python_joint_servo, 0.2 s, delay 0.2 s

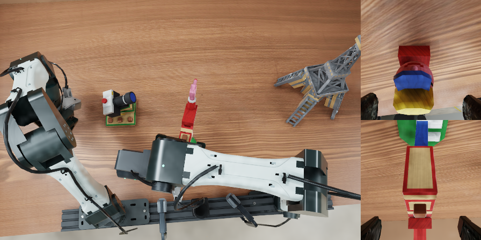R joints 78 105 97 -88 31 -85, 153 42 190, 48 -17 -86, 28 96 -3, 68. L joints 22 120 83 -76 -20 48, 248 419 62, -46 20 -87, -46 -89 4, 66. Camera -4 50 883, 31 -1 -95, -7 -100 -1
right.servo_j([1.365, 1.834, 1.700, -1.530, 0.533, -1.491])
right.gripper.move(0.068)
left.servo_j([0.388, 2.087, 1.455, -1.332, -0.356, 0.832])
left.gripper.move(0.066)

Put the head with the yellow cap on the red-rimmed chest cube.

left.servo_j([0.400, 2.073, 1.424, -1.293, -0.390, 0.842])
left.gripper.move(0.065)
